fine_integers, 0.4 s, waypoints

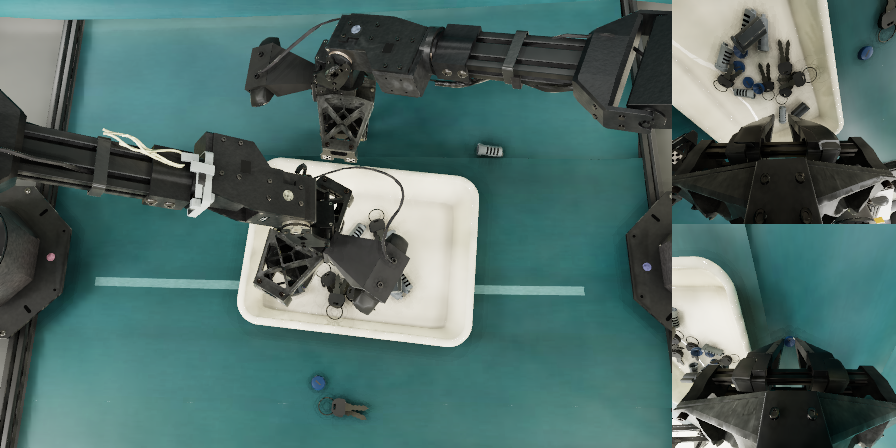R 196 0 32, 1 1 -100, 99 -11 1, 18. L 9 49 43, 0 2 -100, -87 50 1, 22. Camera -179 -3 797, 29 2 -96, 2 -100 -2
19636,44,3245,23434,20900,288,1792,921,4947,4262,-15678,27123,253,2232

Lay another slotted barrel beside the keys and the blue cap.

19335,-580,1400,23335,20801,-223,1130,833,5167,1779,-15615,27134,275,2168
